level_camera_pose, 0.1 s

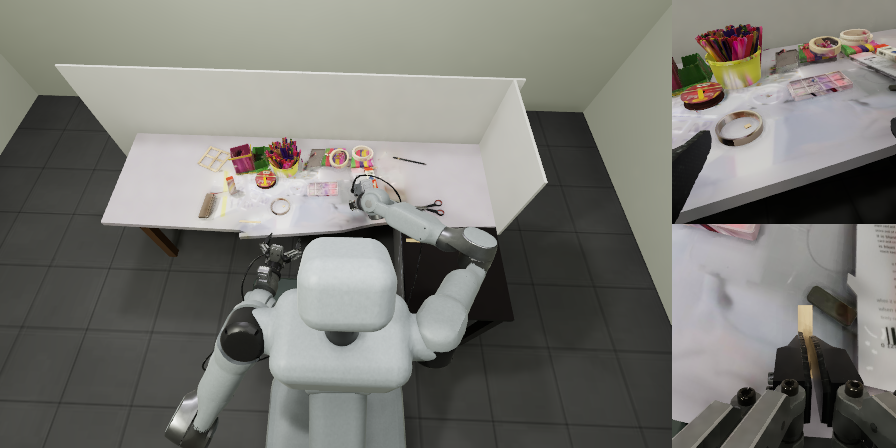R 90 1259 784, -15 87 48, 96 0 29, 7. L -176 1161 588, 19 27 94, 98 2 -20, 100. Camera 1328, 1 88 48, 100 -1 0
R522815446485587548596500529007 L456790397519527594598502480100

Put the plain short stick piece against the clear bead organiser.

R508815453490586550598500518000
